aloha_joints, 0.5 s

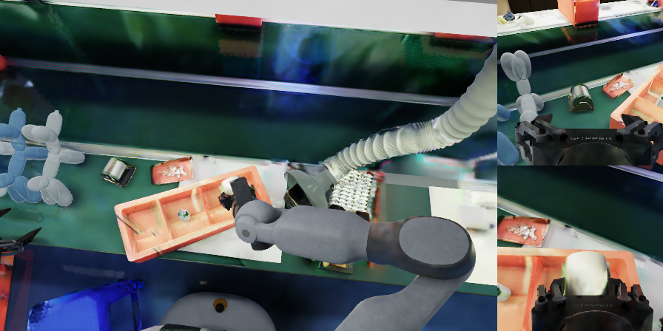R joints -142 -54 84 120 128 -10 44, 471 -42 138, 50 26 -82, 45 -89 0, 61. L joints 143 -53 -113 -122 -52 34 52, 294 462 278, 74 -31 -60, -38 -93 1, 102. Camera 164 -123 1120, 37 4 -93, 11 -99 0
[2.496, -0.929, -1.966, -2.121, -0.900, 0.599, 0.915, 1.00, -2.479, -0.942, 1.466, 2.086, 2.236, -0.175, 0.774, 0.60]

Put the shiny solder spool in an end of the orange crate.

[2.496, -0.929, -1.966, -2.121, -0.900, 0.599, 0.915, 1.00, -2.525, -0.953, 1.437, 2.050, 2.164, -0.160, 0.730, 0.45]
